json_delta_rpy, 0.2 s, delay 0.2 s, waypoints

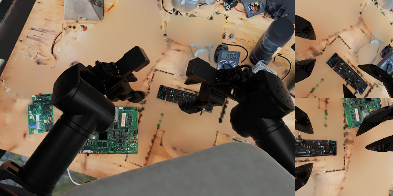R 417 -105 48, 17 49 -85, 95 -32 1, 67. L 439 33 67, 21 -44 -88, -90 -43 0, 43. Camera 149 16 964, 27 -1 -96, -3 -100 0

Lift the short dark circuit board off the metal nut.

{"right": {"position": {"x": -0.9, "y": -0.6, "z": -0.4}, "rotation": {"roll": 0.0, "pitch": 0.1, "yaw": 0.3}}, "left": {"position": {"x": 7.4, "y": -16.3, "z": -4.0}, "rotation": {"roll": 0.6, "pitch": 0.4, "yaw": -2.1}, "grip": 0.45}}
